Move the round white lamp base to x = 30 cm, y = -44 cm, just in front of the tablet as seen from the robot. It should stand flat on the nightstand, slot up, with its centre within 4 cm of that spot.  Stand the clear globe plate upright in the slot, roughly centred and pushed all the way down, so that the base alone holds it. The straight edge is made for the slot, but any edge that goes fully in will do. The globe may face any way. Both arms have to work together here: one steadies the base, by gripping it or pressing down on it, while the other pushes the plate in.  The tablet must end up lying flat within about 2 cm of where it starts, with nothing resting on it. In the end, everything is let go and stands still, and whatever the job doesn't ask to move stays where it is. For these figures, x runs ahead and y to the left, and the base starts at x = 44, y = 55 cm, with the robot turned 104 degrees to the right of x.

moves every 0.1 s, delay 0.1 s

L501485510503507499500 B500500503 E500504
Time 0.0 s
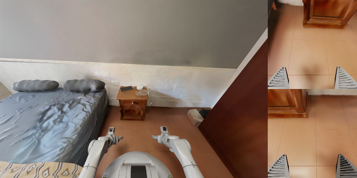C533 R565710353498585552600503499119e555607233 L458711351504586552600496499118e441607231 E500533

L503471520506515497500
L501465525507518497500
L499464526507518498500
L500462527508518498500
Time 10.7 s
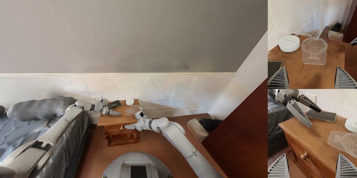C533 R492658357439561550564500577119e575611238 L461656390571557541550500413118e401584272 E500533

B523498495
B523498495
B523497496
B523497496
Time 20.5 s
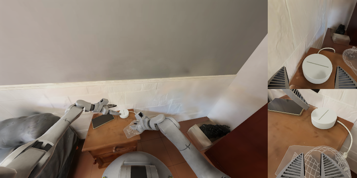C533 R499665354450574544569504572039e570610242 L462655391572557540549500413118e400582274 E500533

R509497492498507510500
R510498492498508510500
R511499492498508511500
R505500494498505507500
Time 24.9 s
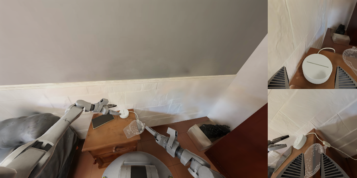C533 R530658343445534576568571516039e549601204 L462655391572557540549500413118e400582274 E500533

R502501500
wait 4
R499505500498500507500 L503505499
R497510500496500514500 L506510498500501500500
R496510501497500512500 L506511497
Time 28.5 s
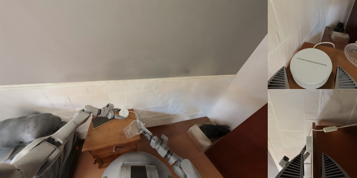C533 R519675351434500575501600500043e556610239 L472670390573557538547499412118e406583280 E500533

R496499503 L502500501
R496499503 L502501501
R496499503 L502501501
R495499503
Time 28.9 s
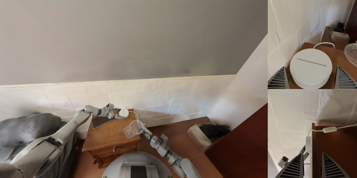C533 R518675352434500575501600500043e556610240 L473670390573557538547499412118e406584280 E500533

R495500502
R495500502
R495499503 L501501501
R494499503
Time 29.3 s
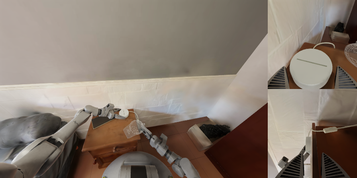C533 R518675353434500575501600500043e556610241 L473671390573557538547500412118e406583281 E500533

R494500502 Le499496503
R495500502 L501500501e498496503
R496500502 L497498503
R496499501 L498498502
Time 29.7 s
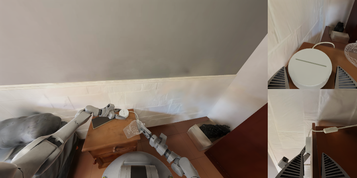C533 R517675354434500575501600500043e556610241 L473671390573558538546500411118e406583281 E500533

R496500500
R496500500
R496500499
R497500500
R497500500
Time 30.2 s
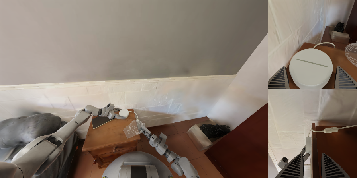C533 R517675354434500575501600500043e556610242 L473671391573557538547500412118e406583282 E500533

R497500500
R497499500
R497500500500499500460 L500500500500500500460
R497500499500499500460 L500500500500500500460
R497500499500499500477 L500500500500500500460
R497500500 L500500500500500500460
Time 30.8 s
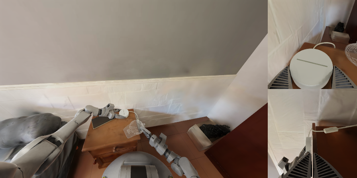C533 R517675354434500575500600500003e556610242 L473671391573557538547500412103e406583282 E500533

R497500500 L500500500500500500460
R497500499
R497494499 L500498500
R498488498501499499497 L500496499
R499485497502499499497 L500495499
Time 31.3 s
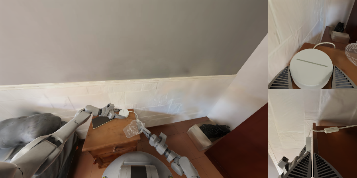C533 R517673354434500575501600501003e555610241 L473670391573557538546500411102e406582281 E500533

R500486497 L499495499
R500485497501499499497 L499495499
R500485496502498499497 L498495499
R500486497 L498496499
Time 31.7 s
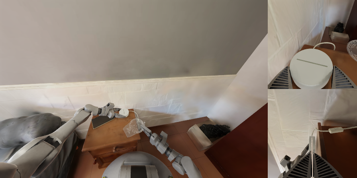C533 R517667354433499574503600503003e555610236 L473668390573557538546500411102e404582280 E500533

R499486498503498498497 L496496495500496500490
R498485499505497496497 L494497491500494500490
R496485500506496495497 L493501485499493500490
R496487500506497495497 L493502486499494500490
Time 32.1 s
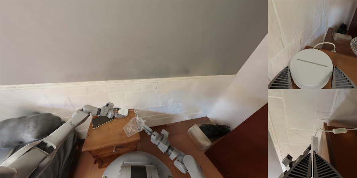C533 R517661354431498573506599508003e555610233 L472665390570557543551501414102e401583274 E500533

R496490499506497496497 L493503485499494500490
R495492499506497496497 L492503485499493500490
R495493501506497495497 L492505483499492500490
R495491502506496495497 L492505482499492500490
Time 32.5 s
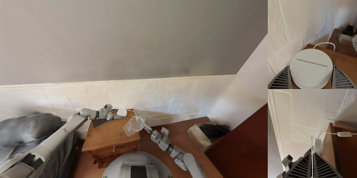C533 R516657354429496570512598517003e557610232 L468664385565556551561501421102e398585263 E500533

R496491501505496496497 L493505482498492500490
R496491502505497496497 L493505483498492500490
R495492502506497496497 L493505483499492500490
R494491502506497496497 L493505483499492500490
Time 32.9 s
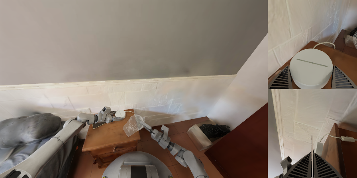C533 R515654355426495567516596524003e558610233 L464665381558557558570501429102e396586252 E500533

R495491502506497495497 L493504482499492499490
R495491501506496496497 L494504483499493499490
R496491501506496496497 L494504483499493500490
R496492502506497495497 L494503484499492500490
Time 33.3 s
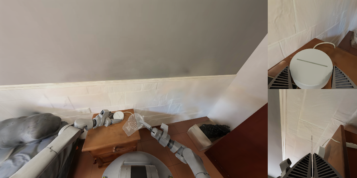C533 R514651355423494564520593532003e560610234 L461665376552557564577501436102e395587243 E500533

R495492501506497495497 L494503483499492499490
R495491501506497496497 L494504483499492499490
R495491501506497496497 L494504484499492500490
R495491502506496496497 L494503484499492500490
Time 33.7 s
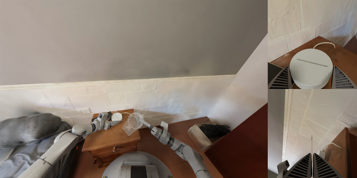C533 R513647356421494561524589539003e562610234 L458665371544557569584501446102e397588234 E500533

R495491502506496496497e511500503 L493502484499492499490
R496492502506497495497e512500501 L493502484499492499490
R497492502506497495497 L492503484499492499490
R497491502505497496497 L493503485499492499490
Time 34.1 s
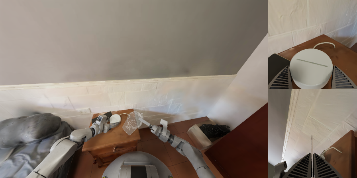C533 R512644357419494558527584547003e565610235 L454665366537557574589500455102e399589225 E500533

R496491501505497496497 L493502486499492500490
R495492501506497496497 L492501485499492500490
R494491501506497496497 L491502485500491500490
R495491501506497495497 L491503485500491500490
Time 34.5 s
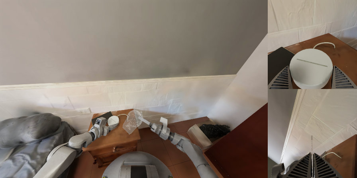C533 R511641357417494555529580552003e566610236 L451665362529557577594500465102e402589218 E500533

R495492501506497495497e512499503 L492501486500492500490
R494492501506497496497e512499504 L492500486500492500490
R496492502506497496497 L490500486499492500490
R494491502506497496497 L490501486499492500490
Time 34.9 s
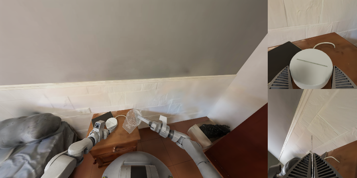C533 R510639358415495552531574559003e569610236 L448665357520557580597500475102e406590211 E500533

R493491500506496495497 L490501486500491500490
R493492499506496496497 L491502486500492500490
R490493499505497496497 L495501488500494499490
R485494498505498496497 L495501490500494500490
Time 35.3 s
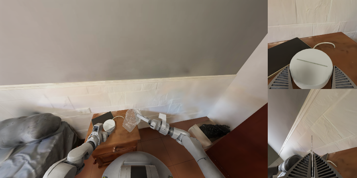C533 R507635358413495548533567566003e571610238 L444666351511557581599499487102e411590204 E500533

R484495497505498496497 L495502491500494500490
R484496496504497497497e505499499 L495502491500495500490
R484496496504497497497e506499500 L494501491500495500490
R486494498505498496497 L494501491500495500490
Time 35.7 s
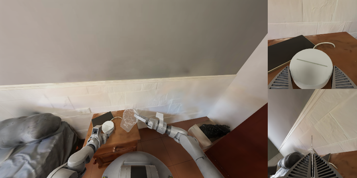C533 R502633357411496546534563570003e571610237 L442666349505557582600499494102e414590201 E500533

R489495499504498497497 L496501493500496500490
R488497498503498497497 L498502495
R486497497503498497497 L498502497
R484495497504498497497 L498504498500499501490
